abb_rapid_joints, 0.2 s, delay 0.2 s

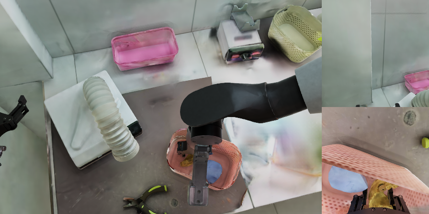R joints 100 23 -127 -108 4 7 55, 314 -71 15, 0 0 -100, 29 96 0, 39. L joints 5 13 -31 -125 -3 50 -45, 464 325 222, 92 -26 -28, -27 -96 2, 71. Camera 142 56 767, 40 -9 -91, -22 -98 0
T_ROB_R: MoveAbsJ [100.5,23.4,-127.1,-108.0,4.4,6.9,54.7], vmax, fine, tool0;
T_ROB_R: g_MoveTo 39.0;
T_ROB_L: MoveAbsJ [4.7,12.9,-31.1,-124.9,-3.5,49.8,-45.2], vmax, fine, tool0;
T_ROB_L: g_MoveTo 70.6;

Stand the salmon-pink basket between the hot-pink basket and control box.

T_ROB_R: MoveAbsJ [103.7,25.0,-125.6,-110.1,6.6,6.2,57.2], vmax, fine, tool0;
T_ROB_R: g_MoveTo 38.6;
